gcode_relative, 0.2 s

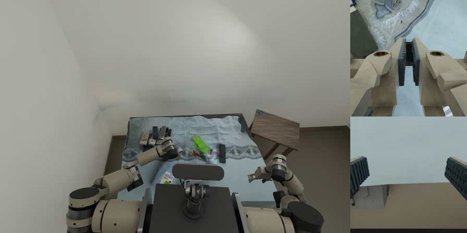R 290 -447 118, 0 -1 -100, 2 -100 1, 76. L 461 51 52, 15 -25 -96, -84 -54 0, 6. Camera -123 67 1183, 66 2 -75, 5 -100 2

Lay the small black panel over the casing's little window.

T2 G91 G1 X-5.9 Y1.4 Z4.9 A-0.1 B0.0 C-2.6 S2.6
